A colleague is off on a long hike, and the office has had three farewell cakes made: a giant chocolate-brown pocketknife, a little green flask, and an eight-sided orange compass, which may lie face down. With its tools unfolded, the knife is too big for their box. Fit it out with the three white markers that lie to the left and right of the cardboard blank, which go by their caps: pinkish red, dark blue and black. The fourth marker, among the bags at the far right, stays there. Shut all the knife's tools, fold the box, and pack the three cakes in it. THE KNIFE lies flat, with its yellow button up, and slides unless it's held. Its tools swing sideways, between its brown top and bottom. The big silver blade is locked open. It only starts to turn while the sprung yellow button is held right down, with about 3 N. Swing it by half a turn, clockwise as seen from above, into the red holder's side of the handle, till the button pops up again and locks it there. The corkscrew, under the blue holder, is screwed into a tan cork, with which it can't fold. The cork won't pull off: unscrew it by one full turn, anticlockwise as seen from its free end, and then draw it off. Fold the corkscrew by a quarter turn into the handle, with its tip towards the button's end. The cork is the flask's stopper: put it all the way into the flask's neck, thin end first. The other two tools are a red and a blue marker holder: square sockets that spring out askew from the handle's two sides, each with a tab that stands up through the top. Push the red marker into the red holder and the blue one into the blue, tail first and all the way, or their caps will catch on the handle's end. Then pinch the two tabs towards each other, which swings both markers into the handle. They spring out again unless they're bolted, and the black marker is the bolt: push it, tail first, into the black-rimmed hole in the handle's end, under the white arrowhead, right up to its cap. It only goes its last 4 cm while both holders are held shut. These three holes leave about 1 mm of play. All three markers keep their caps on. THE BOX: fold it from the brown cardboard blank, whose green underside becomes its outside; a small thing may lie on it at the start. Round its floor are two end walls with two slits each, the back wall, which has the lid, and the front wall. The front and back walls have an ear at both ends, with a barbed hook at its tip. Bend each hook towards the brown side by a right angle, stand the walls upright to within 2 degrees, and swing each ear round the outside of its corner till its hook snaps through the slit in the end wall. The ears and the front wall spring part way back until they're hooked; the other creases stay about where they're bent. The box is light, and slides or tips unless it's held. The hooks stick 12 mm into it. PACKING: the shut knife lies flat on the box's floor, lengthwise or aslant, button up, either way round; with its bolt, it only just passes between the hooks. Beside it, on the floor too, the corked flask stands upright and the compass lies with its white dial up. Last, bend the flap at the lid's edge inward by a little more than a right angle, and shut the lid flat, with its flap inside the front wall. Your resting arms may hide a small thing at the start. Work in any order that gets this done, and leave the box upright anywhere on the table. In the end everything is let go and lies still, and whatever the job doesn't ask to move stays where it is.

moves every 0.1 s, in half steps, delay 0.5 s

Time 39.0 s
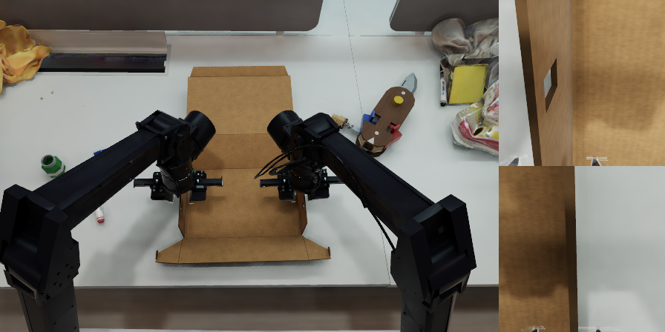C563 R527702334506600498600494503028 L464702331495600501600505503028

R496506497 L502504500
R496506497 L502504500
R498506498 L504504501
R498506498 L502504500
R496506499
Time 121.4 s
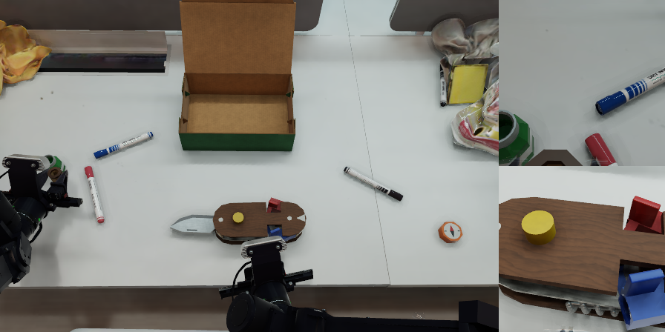C563 R503698305482553583598501521000 L400694343507539592600501491026

R504496503 L484498502508492501490
R506496503 L492498501
R504496503 L496500501
R504496503 L496504499
R506496503 L496504499
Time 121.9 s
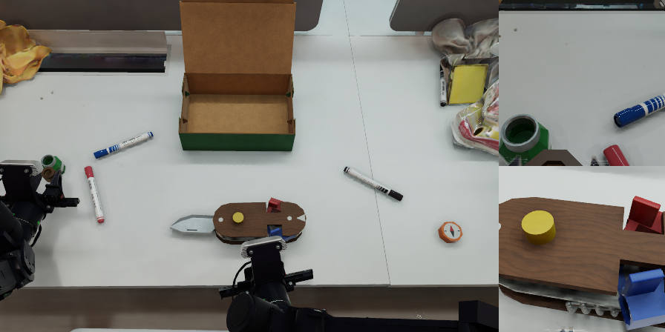C563 R503698305482553583598501521000 L396695343501530595600501499026

R506496503 L496504499
R504496503 L496504499
R504496503 L496504499
R506496503 L496504499
R506496503 L496504499
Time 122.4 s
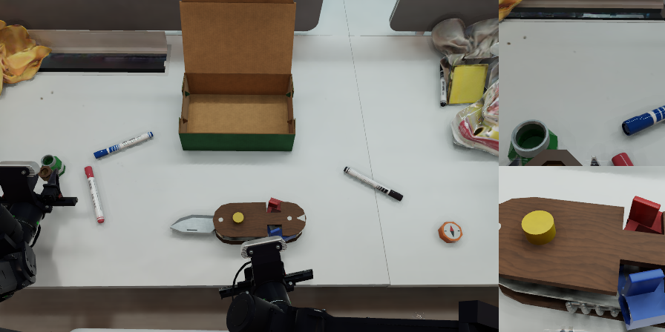C563 R503698305482553583598501521000 L395694343500529596600501500026

R504496503
R504496503
R506496503
R506496503
R504496503
R504496503
R506496503
R506496503
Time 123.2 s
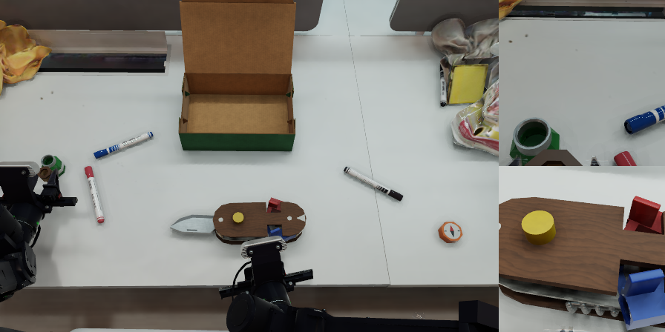C563 R503698305482553583598501521000 L395694343499529596600501501026

R504496503
R504496503
R506496503
R506496503
R504496503
R504496503
R506496503
R503486504498484498500 L492500517
R503474508497468496500 L483502534
R494470511495458495500 L478500545
R489472511493454493500 L478500545
R486480512493452493500 L480500546
R484486514493450491500 L480502544
R482492516493450491500 L488502527
R478490517495450491500 L499502510
R476492517495450491500
R476498515495450491500
